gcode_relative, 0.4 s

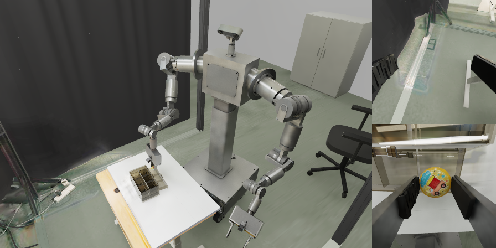R 547 -218 100, 7 -2 -100, -29 -96 0, 41. L 634 544 110, 73 1 -68, 2 -100 1, 96. Base. Camera 1353 833 1375, -61 -55 -56, -67 74 0

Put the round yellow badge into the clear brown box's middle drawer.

T1 G91 G1 X4.3 Y-7.1 Z-19.0 A0.0 B-0.7 C-1.2 S35.8
